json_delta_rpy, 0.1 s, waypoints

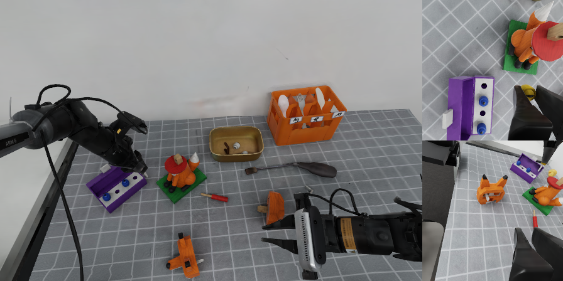R 178 -57 136, 19 81 -55, 96 -5 27, 14. L 359 237 124, 15 -32 -94, -64 -75 16, 19. Camera 11 42 616, 66 2 -75, -1 -100 -3

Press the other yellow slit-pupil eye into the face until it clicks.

{"right": {"position": {"x": 1.4, "y": -0.1, "z": 16.0}, "rotation": {"roll": 4.8, "pitch": 1.0, "yaw": -1.3}, "grip": 0.19}, "left": {"position": {"x": -25.8, "y": -45.8, "z": 24.8}, "rotation": {"roll": -10.9, "pitch": 4.3, "yaw": 3.0}, "grip": 0.00}}
